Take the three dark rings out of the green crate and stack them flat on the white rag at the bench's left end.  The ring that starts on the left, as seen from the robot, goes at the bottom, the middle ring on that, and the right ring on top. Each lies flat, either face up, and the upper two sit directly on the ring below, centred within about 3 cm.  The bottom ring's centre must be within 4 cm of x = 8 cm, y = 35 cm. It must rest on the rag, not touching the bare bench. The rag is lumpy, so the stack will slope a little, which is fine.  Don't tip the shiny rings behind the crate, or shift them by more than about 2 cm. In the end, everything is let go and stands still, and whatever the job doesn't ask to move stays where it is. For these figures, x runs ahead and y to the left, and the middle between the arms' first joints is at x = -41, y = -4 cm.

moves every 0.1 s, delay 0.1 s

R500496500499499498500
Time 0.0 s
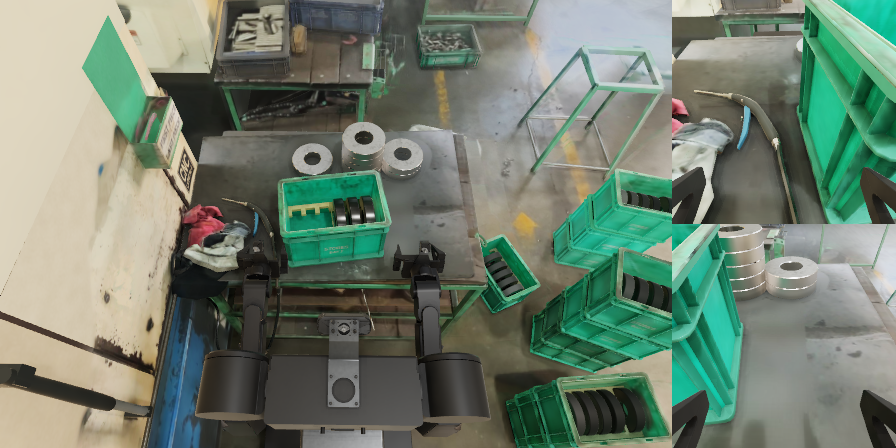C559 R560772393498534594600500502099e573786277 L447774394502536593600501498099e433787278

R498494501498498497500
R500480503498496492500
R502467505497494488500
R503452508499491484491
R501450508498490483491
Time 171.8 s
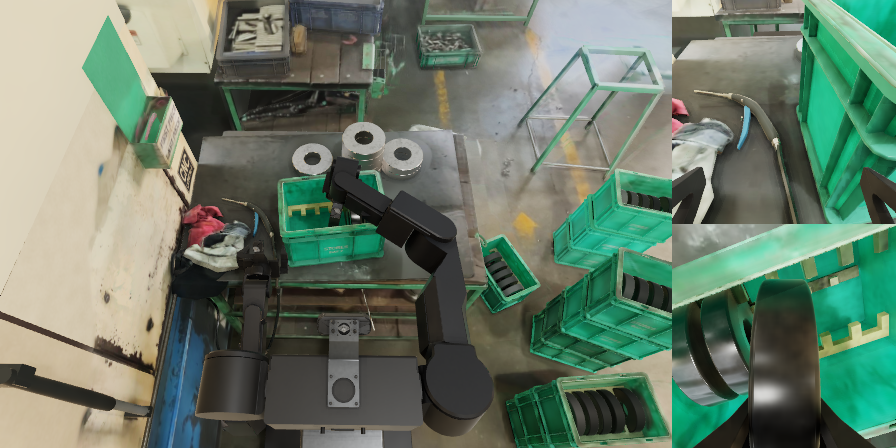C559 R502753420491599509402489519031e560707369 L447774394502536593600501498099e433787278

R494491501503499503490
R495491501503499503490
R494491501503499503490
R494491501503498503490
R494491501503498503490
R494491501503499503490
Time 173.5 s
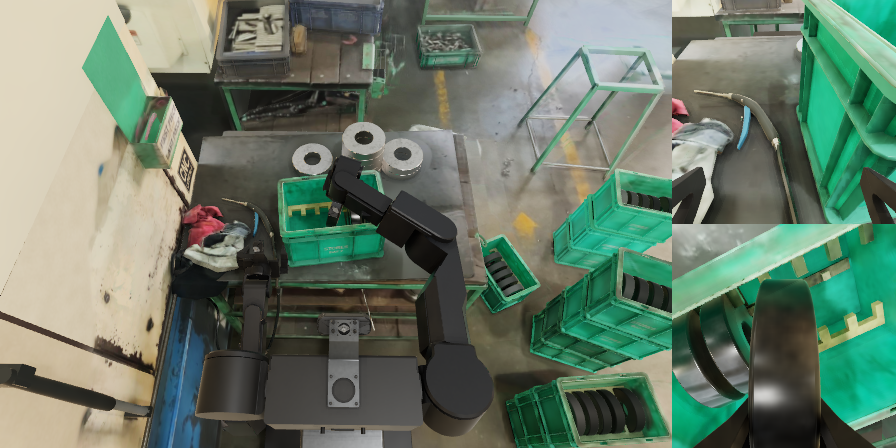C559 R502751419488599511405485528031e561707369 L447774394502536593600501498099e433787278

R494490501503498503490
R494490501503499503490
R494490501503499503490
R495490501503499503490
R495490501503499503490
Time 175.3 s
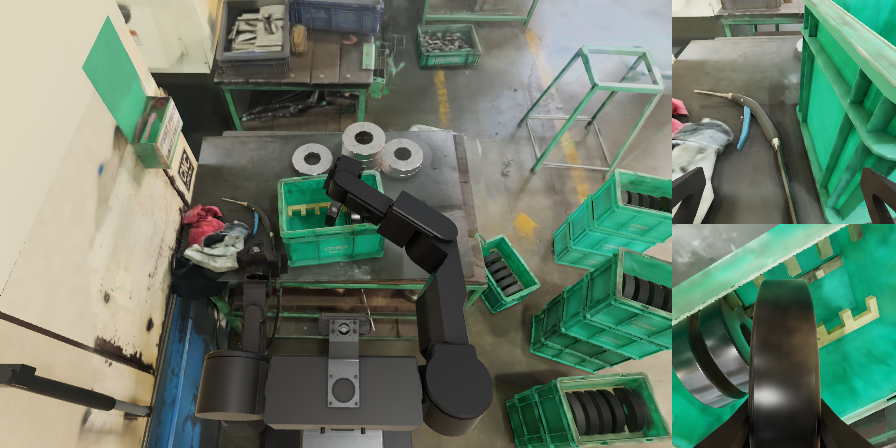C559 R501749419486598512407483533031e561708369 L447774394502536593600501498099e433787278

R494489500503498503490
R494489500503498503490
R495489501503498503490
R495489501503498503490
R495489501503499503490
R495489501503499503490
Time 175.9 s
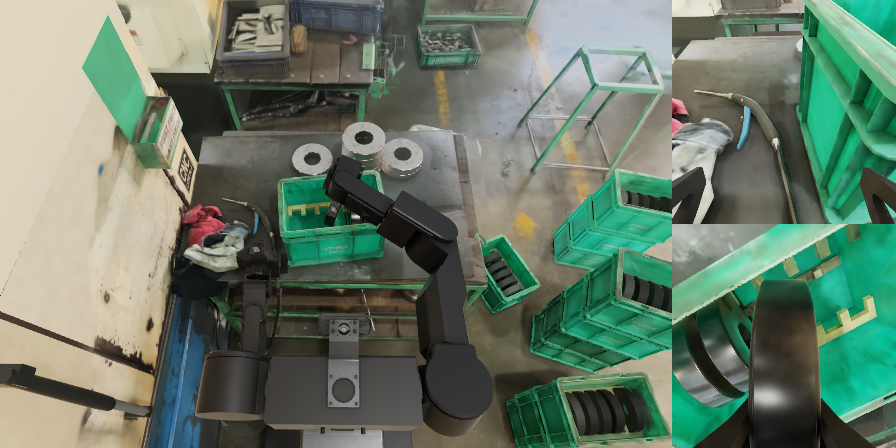C559 R501749419485598513407482533031e561708369 L447774394502536593600501498099e433787278

R495489501503499503490
R495489501503498503490
R495489501503498503490
R495489501503499503490
R495489501503499503490
R495489501503498503490
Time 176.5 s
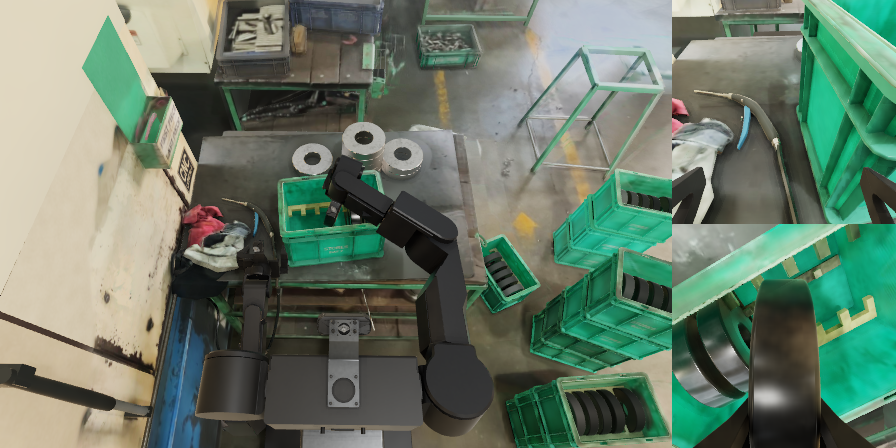C559 R501749419485598513407482533031e561708369 L447774394502536593600501498099e433787278

R495486500504500504490e502501500
R495482499504504506490e503502500
R494480499505503506490e504502499
R494483500505500505490e503501500
R495487500504499504490
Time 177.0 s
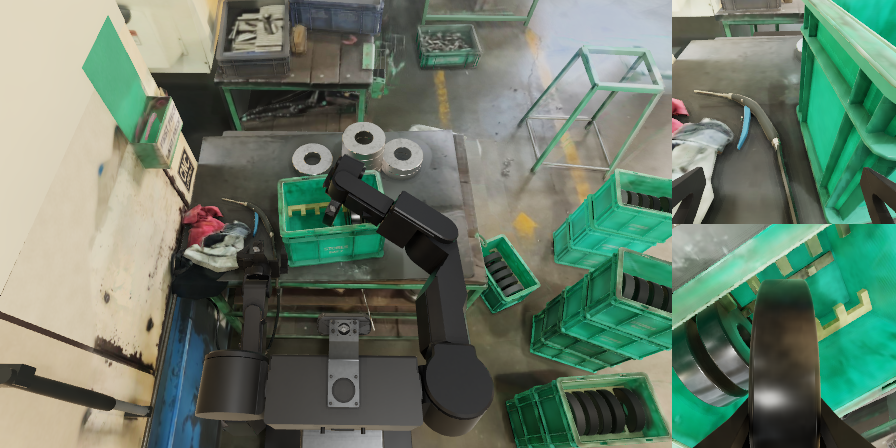C559 R501747418484598514410479538031e561708369 L447774394502536593600501498099e433787278

R496488500504499503490
R496488501503499503490
R496488501503498503490
R495489501503498503490
R496488501504498503490
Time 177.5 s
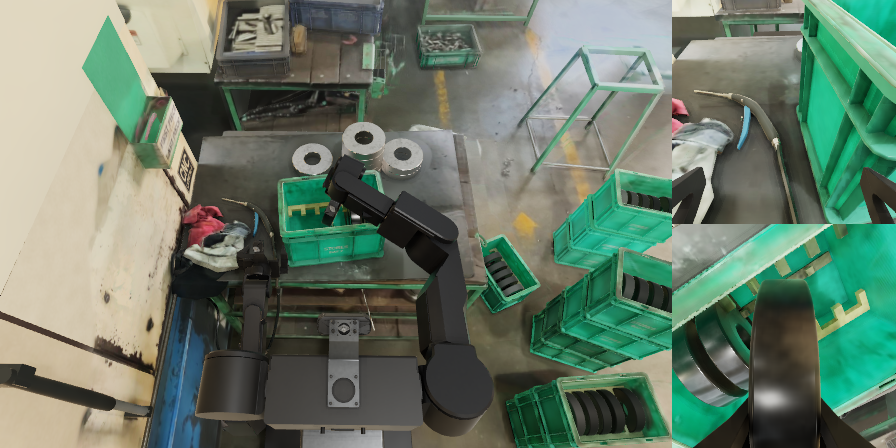C559 R501747418483597515410479538031e562708369 L447774394502536593600501498099e433787278

R496488501504499503490
R496488501503499503490
R496489501503498503490
R496489501504498503490
R496489501504499503490
R496489501503499503490
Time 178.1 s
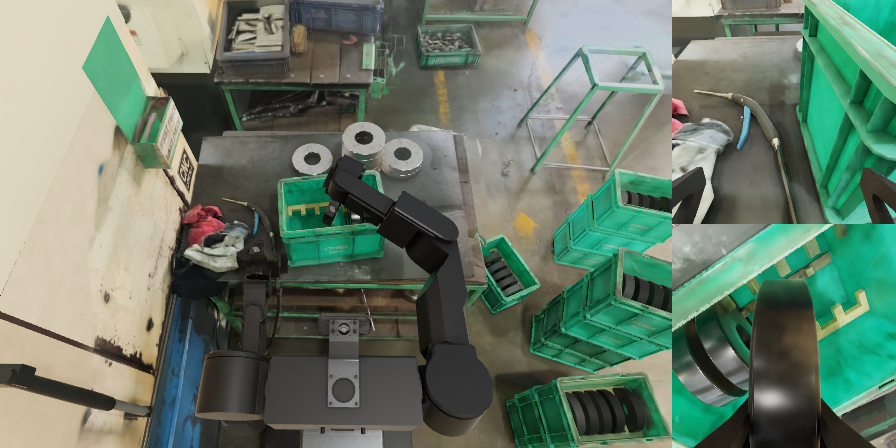C559 R501747418483597515410479538031e562708369 L447774394502536593600501498099e433787278

R496489501503498503490
R496489501503498503490
R496489501503499503490
R496489501503499503490
R495486500504498504490e503501500
R492482499504497506490e504502499
R491479498505496506490e505502499
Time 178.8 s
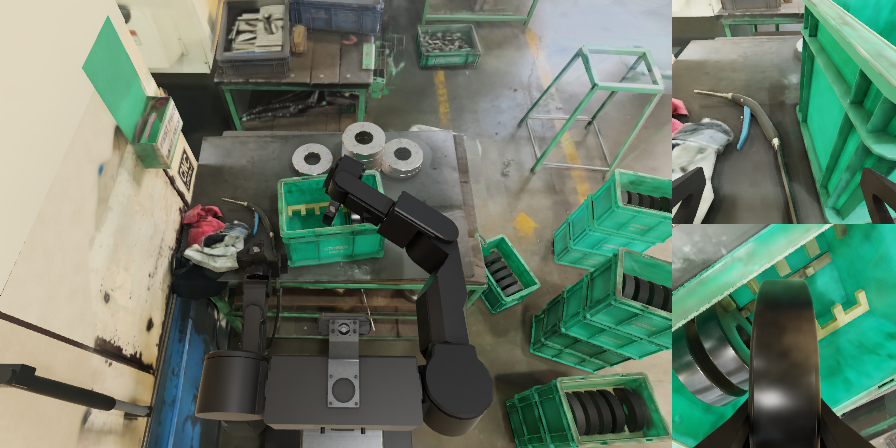C559 R501746418483597515410478537031e562708369 L447774394502536593600501498099e433787278

R491482498505497505490e503502499
R493486499504497504490
R495488500503498504490
R496489501503499503490
R496489501503499503490
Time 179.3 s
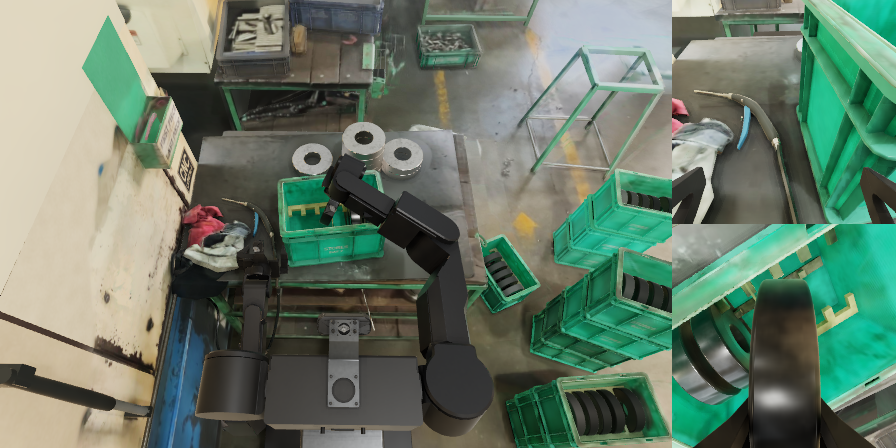C559 R499744417480597515410476535031e563708369 L447774394502536593600501498099e433787278

R496489501503499503490
R496489501503499503490
R496489501503499503490
R496489501503499503490
R496489501503499503490
R496489501503499503490
R496489501503499503490
R496489501503499503490
R496489501503499503490
R496486500504498505490e505502499
R496480497504497508490e511502499
R497477495504497509490e513502498
R496479497504497507490e509502499
R495484499504498505490
R495487500504498504490
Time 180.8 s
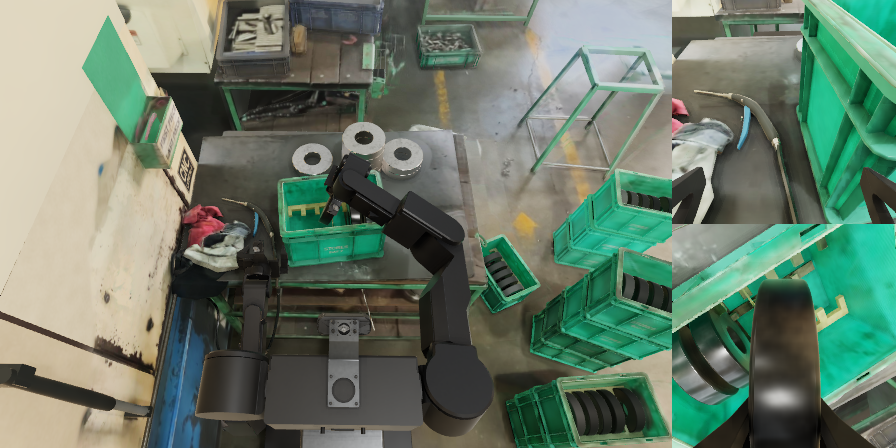C559 R500742416475596515411471534031e565708368 L447774394502536593600501498099e433787278

R495487500504498503490
R495487500504499503490
R495487500504499503490
R495487501504498503490
R495487501504498503490
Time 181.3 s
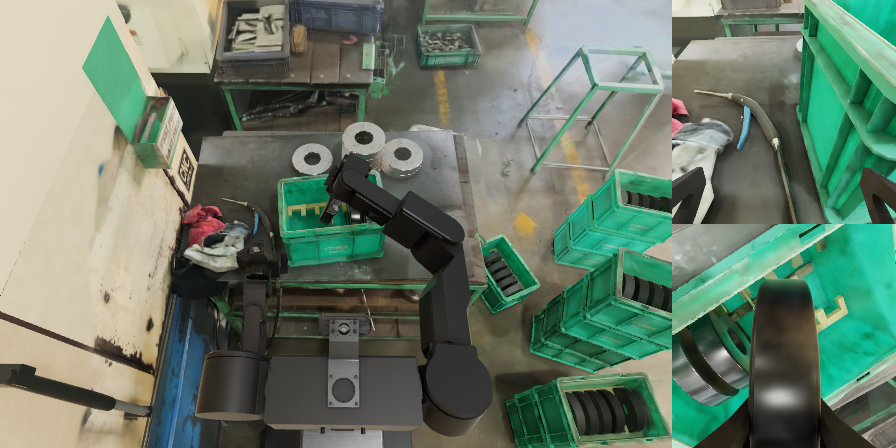C559 R500742416474596515411471535031e565708368 L447774394502536593600501498099e433787278

R495487501504498503490
R496487501504499503490
R496487501504499503490
R496487501504498503490
R496487501504498503490
R496488501504499503490
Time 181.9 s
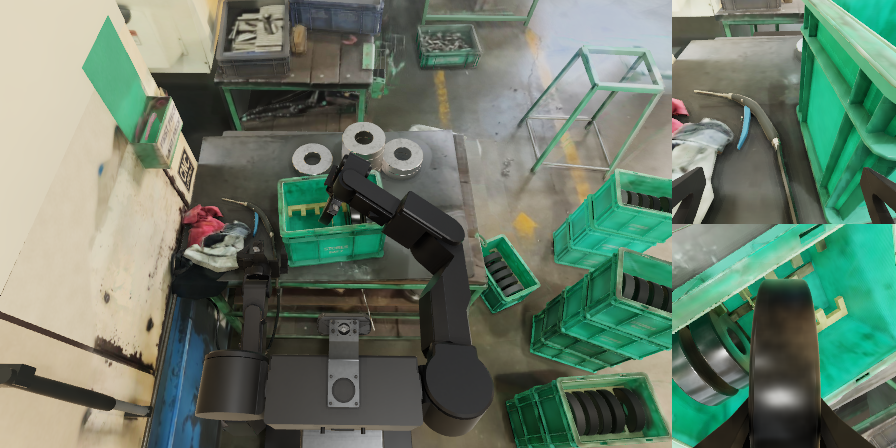C559 R500742416474596515411471534031e566708368 L447774394502536593600501498099e433787278

R496484499505498504490e505502499
R498478496505497507490e511502498
R499476494506496508490e514502498
R498479496505497506490e510502498
R497484499505498504490
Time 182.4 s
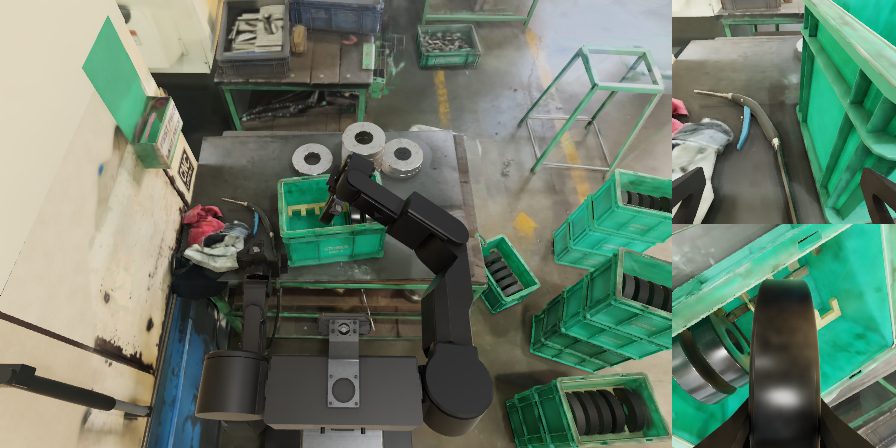C559 R501739415471594516411467532031e568708368 L447774394502536593600501498099e433787278

R496487500504498504490
R496487500504498504490
R495487499504498504490
R495487499504499504490
R495487500504499504490
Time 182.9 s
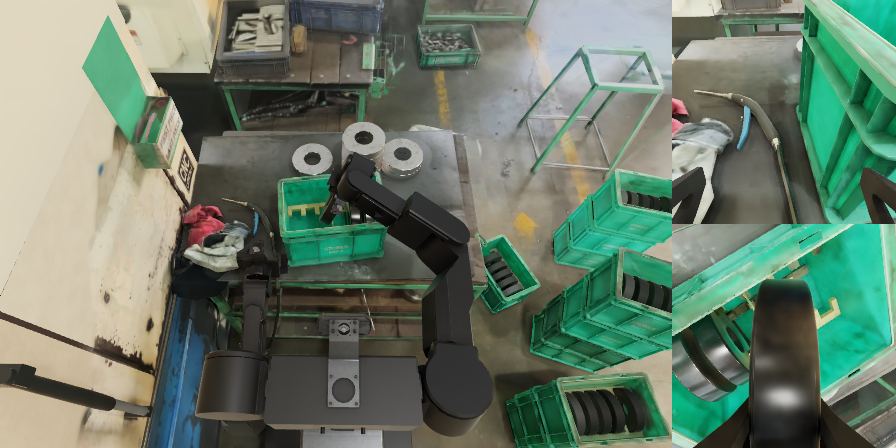C559 R501739415471594516411467532031e568708368 L447774394502536593600501498099e433787278

R495487500504498504490
R495487500504498504490
R495487500504498504490
R495488500504498504490
R495488500504499504490
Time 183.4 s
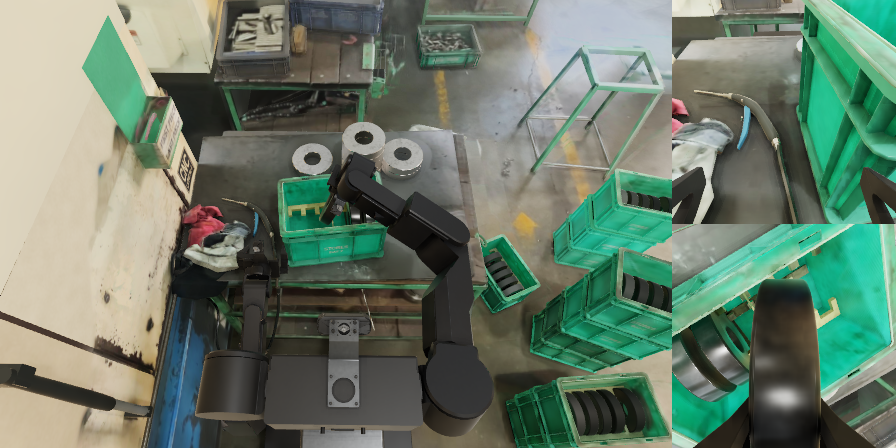C559 R501739415471594516411467532031e568708368 L447774394502536593600501498099e433787278

R495488500504499504490
R496487500504499504490
R496487500504499504490
R496487500504498504490
R496484497504497505490e505502499
R496478492506495506490e510502498
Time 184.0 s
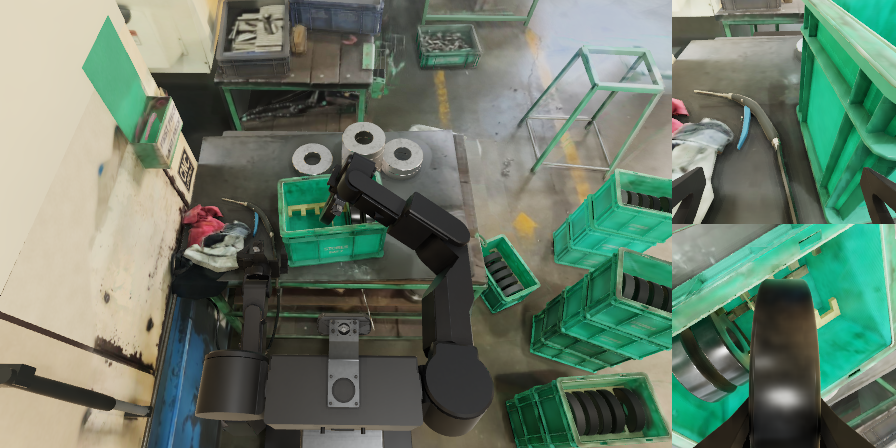C559 R501739414471594516411467532031e569709368 L447774394502536593600501498099e433787278

R497476490506494507490e513502497
R497479493505495506490e509502498
R496484497505497505490
R496486501505499504490
R497486501504499504490
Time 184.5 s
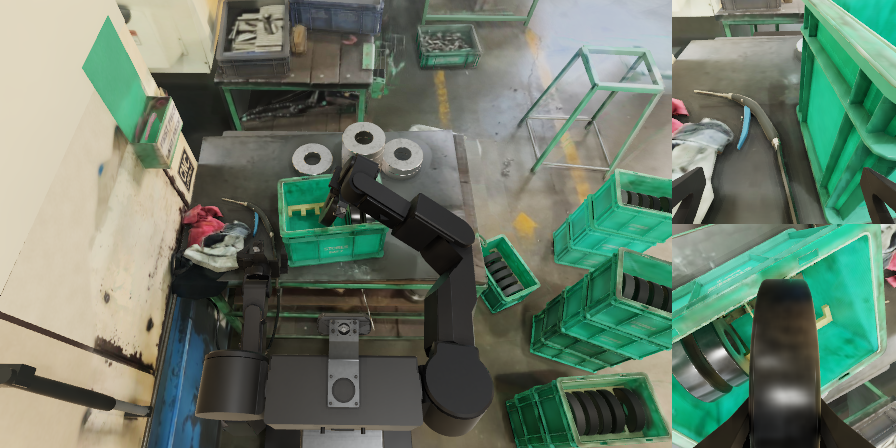C559 R501736412467593516411464527031e571709367 L447774394502536593600501498099e433787278

R497487500504499504490
R496487501504499504490
R497486501504499504490
R497487501504499504490
R497487501504499504490
R497486501504499504490
R497486501504499504490
R497487501504499504490
R497487501504499504490
R497487501504499504490
R497484498504498505490e505503499
R498479491504496508490e512502497
R499476487504495509490e515502496
R499478491505496507490e511502497
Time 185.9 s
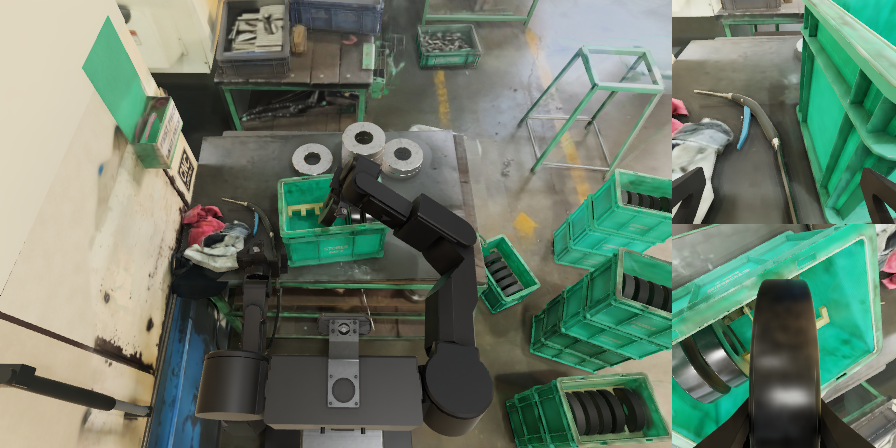C559 R501735410465592515411462526031e573709367 L447774394502536593600501498099e433787278

R496482498506497505490
R497485501504499505490
R496485500504499505490
R497485500504499505490
R497486500504499504490
R497486500504499504490
R496486500504499504490
R496486500504498504490
R497486500504498504490
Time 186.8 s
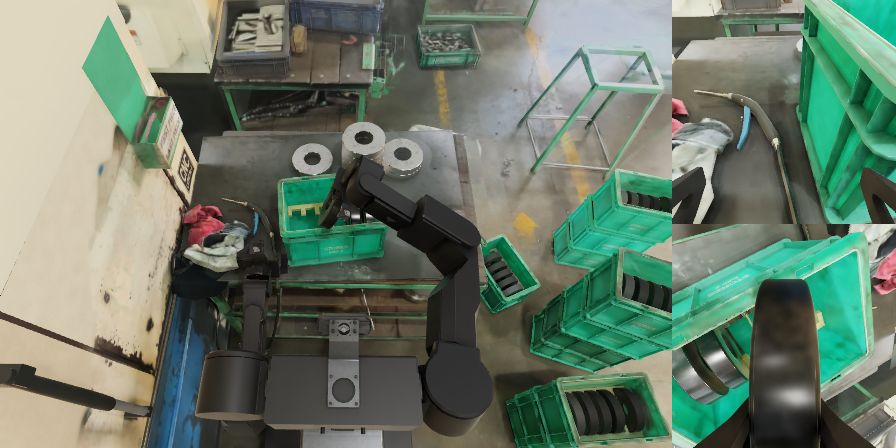C559 R501734408463592515411460524031e575709366 L447774394502536593600501498099e433787278

R497486500504499504490
R497486500504499504490
R497486500504499504490
R496486500504499504490
R494483496504497505490e502502499
R491478489505494506490e503503499
R490476486506492507490e504504499
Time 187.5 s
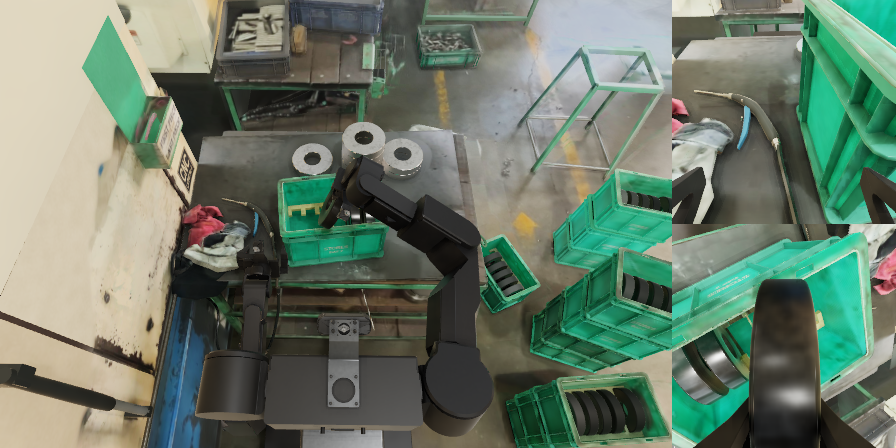C559 R501733408463592515411460523031e575709366 L447774394502536593600501498099e433787278

R492477490507494506490e504504499
R495483495505497505490
R498487501504500504490
R499488503504500504490
R499488502504500504490
